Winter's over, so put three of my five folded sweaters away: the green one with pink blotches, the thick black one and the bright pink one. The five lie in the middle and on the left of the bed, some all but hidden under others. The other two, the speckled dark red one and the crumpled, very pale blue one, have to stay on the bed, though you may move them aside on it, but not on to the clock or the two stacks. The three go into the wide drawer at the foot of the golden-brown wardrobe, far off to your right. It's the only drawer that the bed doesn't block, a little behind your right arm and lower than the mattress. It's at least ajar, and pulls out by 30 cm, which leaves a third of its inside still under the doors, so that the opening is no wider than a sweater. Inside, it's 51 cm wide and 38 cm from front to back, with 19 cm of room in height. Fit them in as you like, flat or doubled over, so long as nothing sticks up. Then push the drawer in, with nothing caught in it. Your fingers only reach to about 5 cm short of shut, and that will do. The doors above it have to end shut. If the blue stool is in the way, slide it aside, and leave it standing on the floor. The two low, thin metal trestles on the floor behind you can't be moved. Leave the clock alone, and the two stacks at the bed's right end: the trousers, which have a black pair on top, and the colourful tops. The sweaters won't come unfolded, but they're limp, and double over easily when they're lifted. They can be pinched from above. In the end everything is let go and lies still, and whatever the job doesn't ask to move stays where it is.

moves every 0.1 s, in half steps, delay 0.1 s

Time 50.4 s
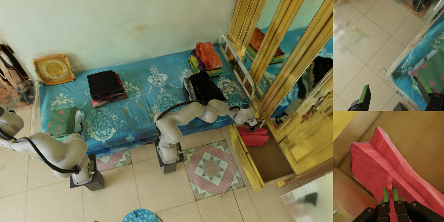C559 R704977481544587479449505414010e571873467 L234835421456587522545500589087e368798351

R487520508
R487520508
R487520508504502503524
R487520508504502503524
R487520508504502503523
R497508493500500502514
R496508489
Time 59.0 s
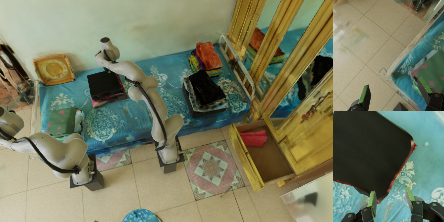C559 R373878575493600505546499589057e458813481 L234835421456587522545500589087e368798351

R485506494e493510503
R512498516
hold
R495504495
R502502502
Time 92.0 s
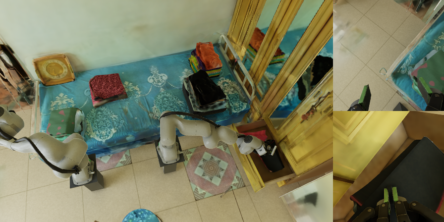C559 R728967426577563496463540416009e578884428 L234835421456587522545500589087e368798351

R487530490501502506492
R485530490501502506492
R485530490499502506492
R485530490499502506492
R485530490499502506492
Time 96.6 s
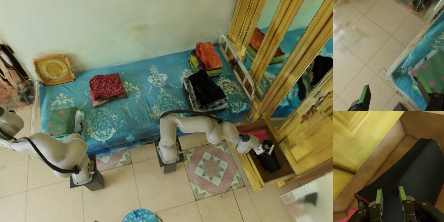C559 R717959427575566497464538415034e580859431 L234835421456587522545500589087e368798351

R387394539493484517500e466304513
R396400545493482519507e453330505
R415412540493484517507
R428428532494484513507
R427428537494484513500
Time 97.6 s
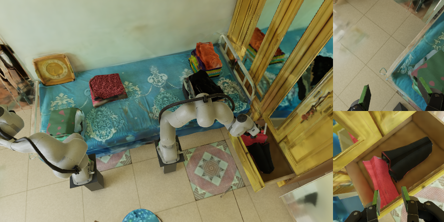C559 R679915445556582505481519404046e554799429 L234835421456587522545500589087e368798351

R427418537494482515500
R428420535494484513505
R427424537496484516500
R427422537494482515505
R429420540494482513500
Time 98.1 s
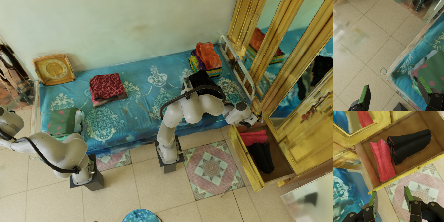C559 R661893454545589508494512401053e532785429 L234835421456587522545500589087e368798351

R428426548494482511500
R429432552494482511500
R431434556497480510500
R432436560497478508500
R443452558497480506500
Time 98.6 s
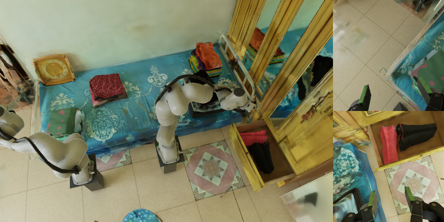C559 R642872470534593511512507401056e510779438 L234835421456587522545500589087e368798351

R454466550497484504500
R461472545498484502500
R474480526498490502500
R471480530498490502500
R469482542500486502500
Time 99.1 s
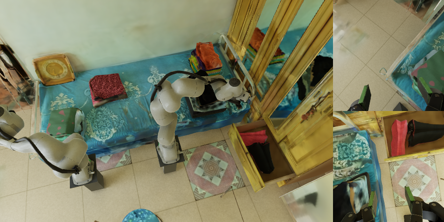C559 R633864480531594512523505403056e499779441 L234835421456587522545500589087e368798351

R459474558500482500500
R471480532498488500500e474504514
R475486531498490500500e480504511
R474486540500484502500
R460476561500482500500
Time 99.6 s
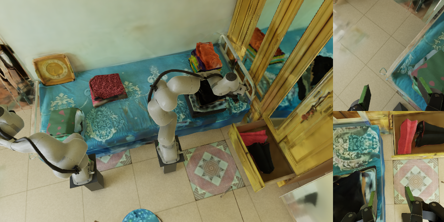C559 R626859491530594515535504407056e494779443 L234835421456587522545500589087e368798351

R472484534500490500500
R475488531498490500500
R471486542498484500500
R460476561498482500500
R472484536500490500500
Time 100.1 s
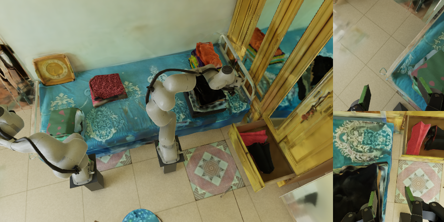C559 R616853505528594519549503413056e490780443 L234835421456587522545500589087e368798351

R477488533500488500500
R473484542498484500500
R460476561498482500500
R474486535498490500500
R477488529498490500500
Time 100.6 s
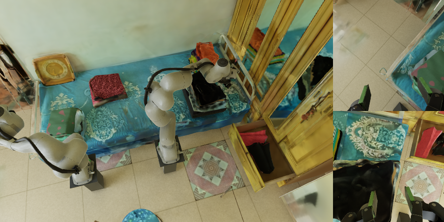C559 R609848515526594522558503419056e488780443 L234835421456587522545500589087e368798351

R471484542498486502500
R463476559500484502500
R476486537500490500500
R486494526500490500500
R484494528498490500500
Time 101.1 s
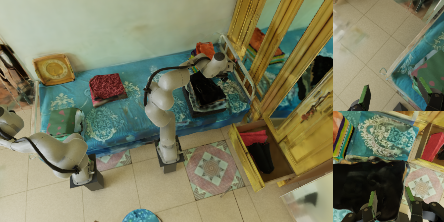C559 R603844525524594524566502425056e487780443 L234835421456587522545500589087e368798351

R481490530500492500500
R487494520498494500500
R490496515498494500500
R492496515
R494498513500496502500
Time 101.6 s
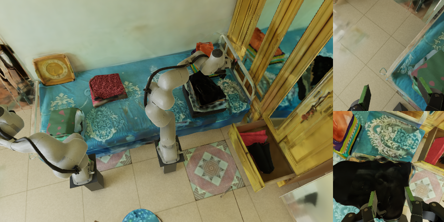C559 R599841531523594525571501430056e487780443 L234835421456587522545500589087e368798351

R494500511
R494498511500496500500
R492496513498496500500
R495500507
hold
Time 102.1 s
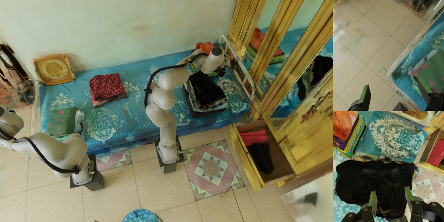C559 R597840534522594525573501432056e488780443 L234835421456587522545500589087e368798351

R504504499
R502504500
hold
hold
hold
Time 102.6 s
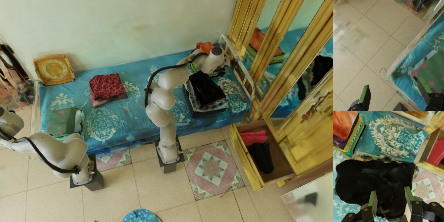C559 R597840534521594525573501432056e488780443 L234835421456587522545500589087e368798351

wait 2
R497500504e500500500
R492498513502496500500e502500498
R482494526502494500500e505498495
R472492538504492503500e509498491
R462490549504490503500e514496490
R453488557504488503500e518496491
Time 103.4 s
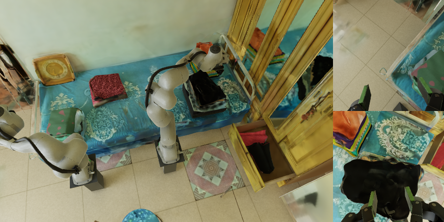C559 R593839540520594528577503436056e490780442 L234835421456587522545500589087e368798351

R441486566503486505500e520496491
R432484575505486505500e523496493
R423486579505484507500e527496496
R412486584505482507500e531498499
R400486588505480507500e532498505
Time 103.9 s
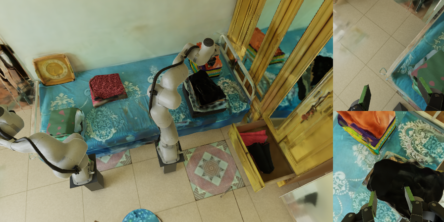C559 R575836560511593534585509448056e495779441 L234835421456587522545500589087e368798351

R387488588503478507500e531500509
R375492588503478507500e530502517
R365494587501478508500e531504525
R353496585501478508500e527506533
R340500581499476508500e522510540
